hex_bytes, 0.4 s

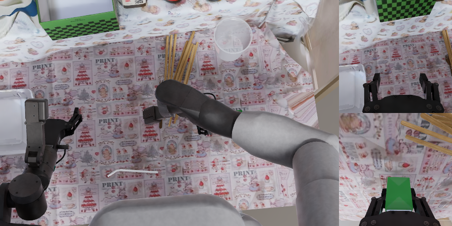R 104 1266 258, 33 94 2, -8 1 100, 40. L -258 1090 245, 5 61 79, 100 -1 -6, 72. Camera 1309, 0 98 22, 100 0 0

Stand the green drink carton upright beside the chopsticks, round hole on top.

8098028228008008009A0800800800800800800000
